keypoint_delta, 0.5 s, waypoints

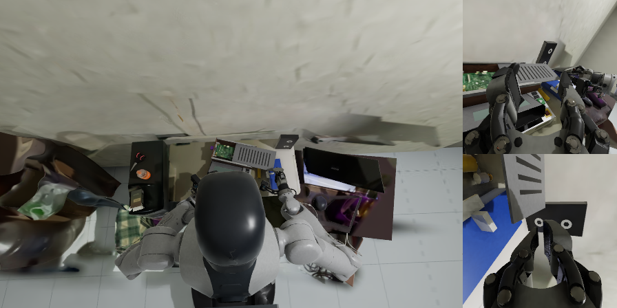R 245 1208 299, -17 33 93, 7 -94 34, 6. L -76 1091 232, 69 -13 71, 63 -37 -68, 49. Camera 1280, -1 95 31, 100 2 0

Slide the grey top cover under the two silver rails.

R513482549519551470521568475 L500500500502499497497502503
